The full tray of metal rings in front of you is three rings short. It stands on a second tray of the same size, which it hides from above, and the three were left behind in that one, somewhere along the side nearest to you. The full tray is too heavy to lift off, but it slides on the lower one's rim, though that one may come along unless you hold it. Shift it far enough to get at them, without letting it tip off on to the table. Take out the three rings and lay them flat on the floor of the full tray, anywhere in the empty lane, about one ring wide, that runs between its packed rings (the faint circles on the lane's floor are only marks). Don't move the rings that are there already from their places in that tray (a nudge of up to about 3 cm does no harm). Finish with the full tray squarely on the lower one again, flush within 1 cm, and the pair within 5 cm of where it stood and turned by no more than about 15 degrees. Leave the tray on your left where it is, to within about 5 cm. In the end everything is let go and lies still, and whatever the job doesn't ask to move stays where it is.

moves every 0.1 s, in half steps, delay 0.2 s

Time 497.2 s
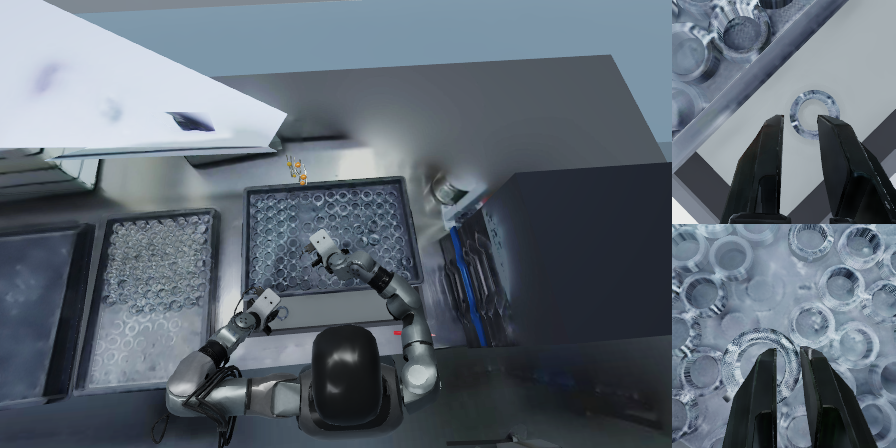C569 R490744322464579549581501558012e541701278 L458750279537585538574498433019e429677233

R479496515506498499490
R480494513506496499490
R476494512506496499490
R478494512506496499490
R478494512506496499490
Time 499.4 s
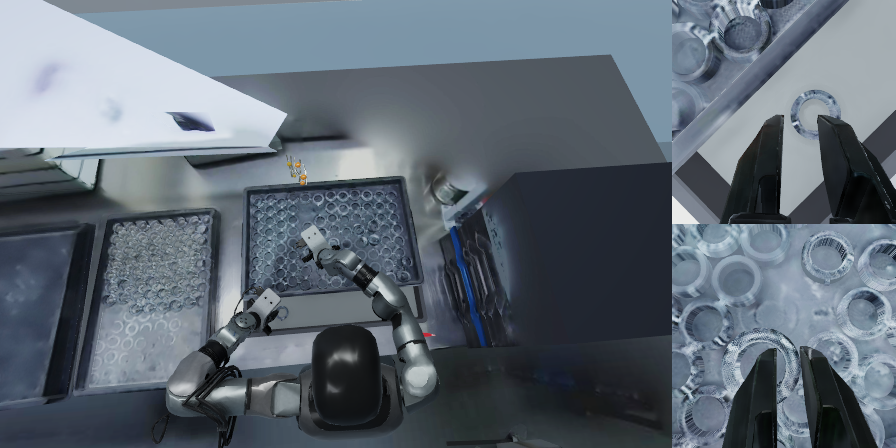C569 R484748325464580549582501557012e532699277 L458750279537585538574498433019e429679234

R487520506507496497490 L501530508
R487516504507496497490 L499530506
R489514506507496497490 L497528506
R491508507507496497490 L495526503
R489506504504494499490 L496524499
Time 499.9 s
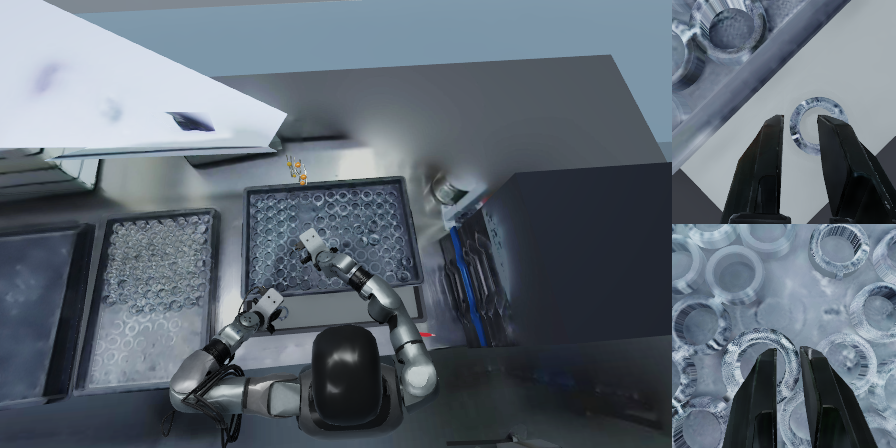C569 R483753325464579550582501557012e530700276 L459757280537584538574498433019e427686234

R491498505506494499514 L496522497
R491492505507494497508 L496520497
R491460503507494497505 L498516498
R498434502505496495500 L498514498
R504412489504494499500 L498508498500500500481
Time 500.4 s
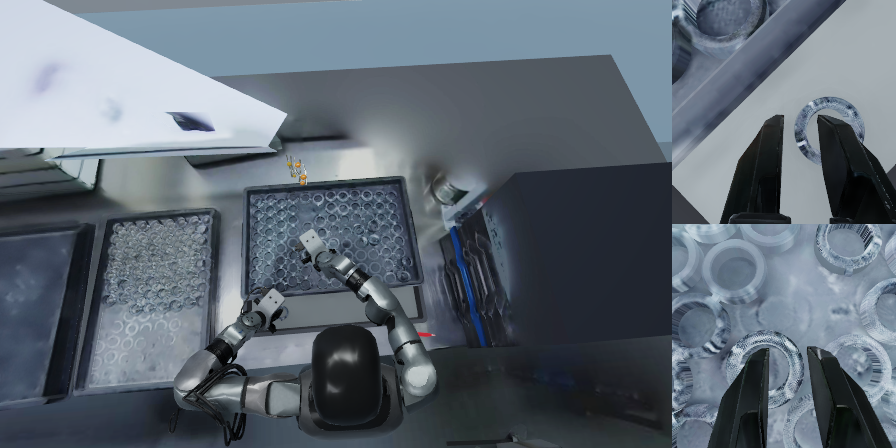C569 R483755326464579550582501557019e530700276 L459761281537585539574498433019e427690234

R504408474504492501500 L499506496500500500481
R507418469504492501500 L498502498500500500492
R516444454506488503500 L499502496498500502492
R532466445509488508500 L499502496498500502492
R541474440514486511500 L499502496
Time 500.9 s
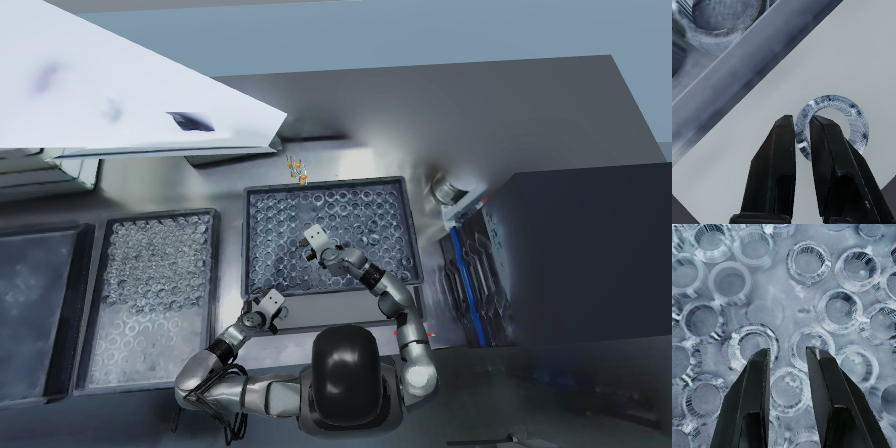C569 R489741323466579551582499557019e540700277 L459762281537584539574499433009e427691235

R511468457514486511500 L501502496
R513468458514486511500 L501484496
R526476454512486510500 L501466496
R544480445514486511500 L503450496
R521478459513488508500 L508462501
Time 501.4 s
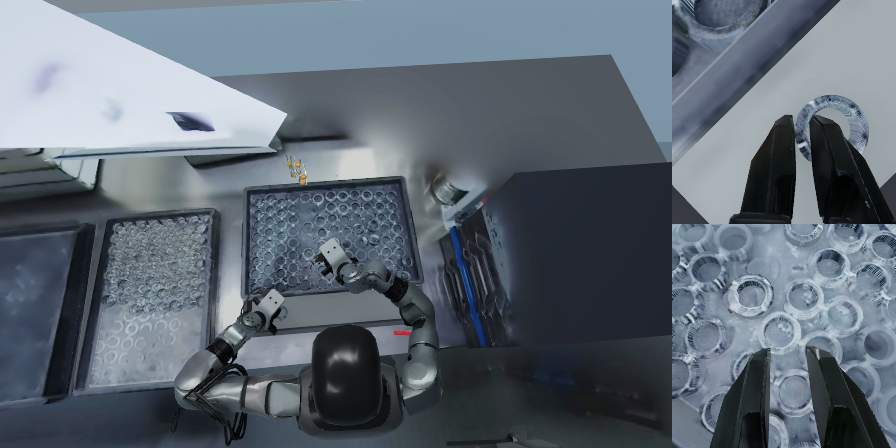C569 R500741313460574553580500560019e555708272 L458760280535586538574500433009e427689234

R519476459514488511481 L510452502
R528480454514488511481 L510438502
R544482445514488511493 L508422501
R522476467514490511500 L512446502501500494492
R522476467514490511500e539504452 L517452517501498494492
